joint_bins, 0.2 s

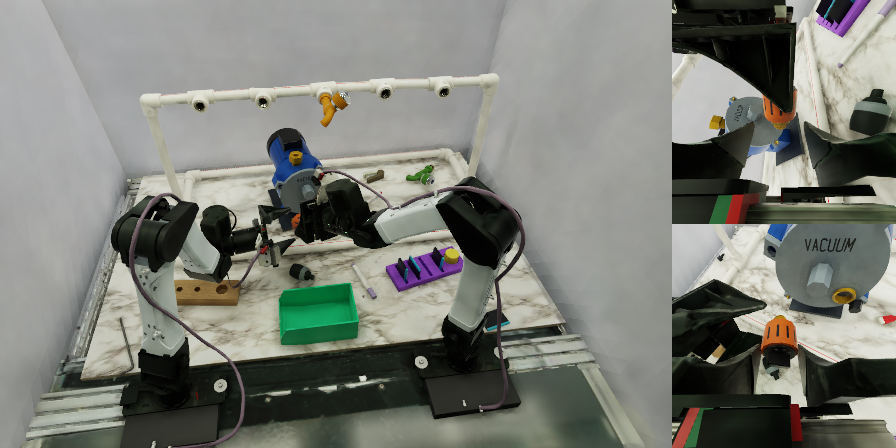R joints 42 92 47 21 6 15, 339 -7 141, 74 53 -41, 50 -85 -20, 53. L joints -21 108 34 69 57 68, 352 46 131, 22 -97 -5, -44 -5 -90, 79. Camera -425 22 886, 71 -9 -70, -12 -99 0

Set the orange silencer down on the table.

128 128 128 128 128 128 34 122 132 133 127 123 127 230
